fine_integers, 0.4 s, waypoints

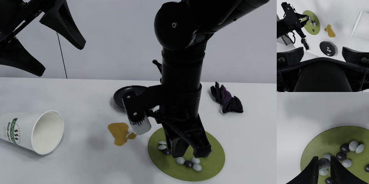R 290 -82 49, -1 -2 -100, 97 23 -2, 14. L 351 124 203, 20 -59 -78, 21 81 -55, 100. Camera 10 -10 337, 86 -1 -52, 0 -100 1
29028,-8175,4895,19448,24644,-387,1433,35081,12420,20317,2052,27360,-8834,9980

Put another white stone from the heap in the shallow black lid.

42378,-4387,8599,22929,21205,3421,908,35089,12404,20342,2049,27351,-8841,9980
